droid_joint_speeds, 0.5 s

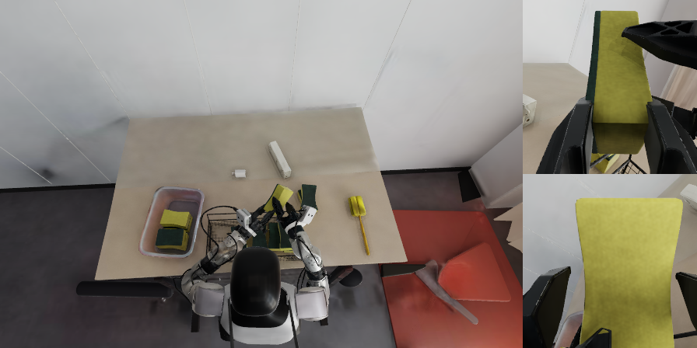R joints -21 -15 0 -42 90 30 -51, 328 -59 216, 91 41 -8, 20 -59 -78, 72. L joints -27 33 -32 -32 -56 12 12, 311 -22 203, 70 -69 17, -70 -64 30, 27. Camera -82 -21 1110, 50 3 -86, 3 -100 -2

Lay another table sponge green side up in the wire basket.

[0.52, -0.30, -0.34, -0.29, 0.24, 0.15, 0.51, 0.10, 0.32, 0.36, 0.11, -0.02, 0.29, -0.34, -0.55, 0.87]
